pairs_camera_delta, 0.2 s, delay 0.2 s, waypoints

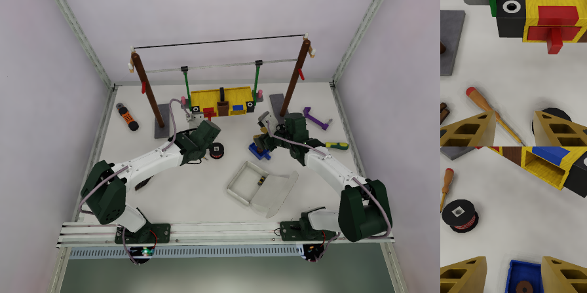R 152 -48 942, -59 -20 78, 67 -65 35, 40. L -83 -47 937, -6 -32 94, 99 -10 3, 29. Camera 950, -1 -50 -87

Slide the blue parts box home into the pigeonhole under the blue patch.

R: position x=+48 y=+42 z=+31 rotation rx=-9.4 ry=+12.5 rz=+2.9 grip=-6 | L: position x=-1 y=+3 z=+2 rotation rx=-0.7 ry=-0.4 rz=+0.5 grip=+1
